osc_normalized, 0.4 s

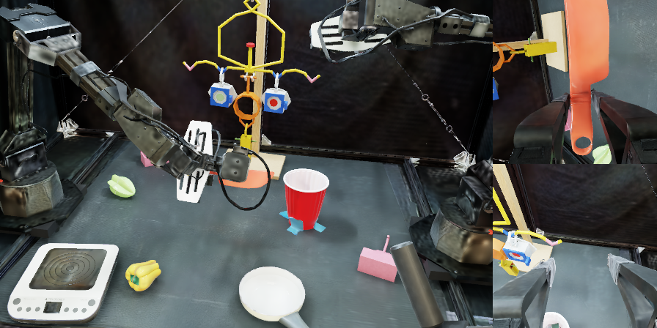R 145 -182 385, 89 9 -45, 14 -99 8, 53. L 9 60 158, 79 -23 -57, -57 6 -82, 21. Camera -808 -98 618, 88 9 -47, 12 -99 4

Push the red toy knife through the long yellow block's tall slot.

[0.000, 0.000, 0.000, 0.000, 0.000, 0.000, -0.69, 0.226, 0.278, -0.081, 0.080, -0.259, 0.030, 1.00]
